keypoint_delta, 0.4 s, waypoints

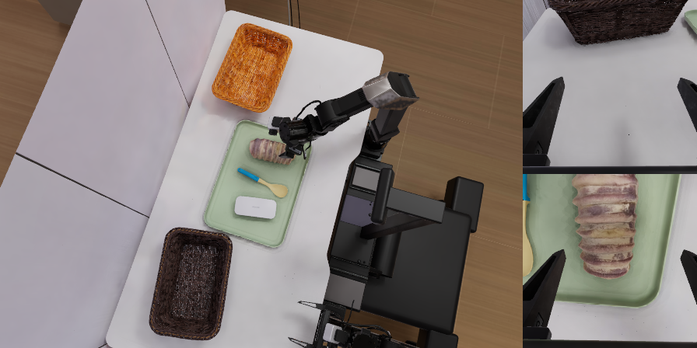R 94 1165 384, -40 91 7, 25 3 97, 94. L 119 1159 -144, -95 14 29, 30 6 95, 94. Camera 1260, 2 97 23, 100 -2 0

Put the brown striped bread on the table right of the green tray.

R483507485512506501508500502
